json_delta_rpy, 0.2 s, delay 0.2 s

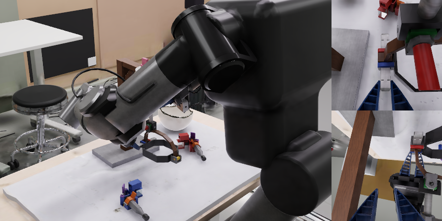R 454 -48 187, 28 82 -49, -96 23 -17, 25. L 418 42 89, 0 -71 -71, -100 0 0, 14. Camera -554 884 768, 65 -65 -40, -71 -70 0

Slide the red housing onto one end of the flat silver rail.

{"right": {"position": {"x": 21.8, "y": -29.8, "z": -12.3}, "rotation": {"roll": -3.0, "pitch": -0.6, "yaw": -8.5}, "grip": 0.24}, "left": {"grip": 0.00}}
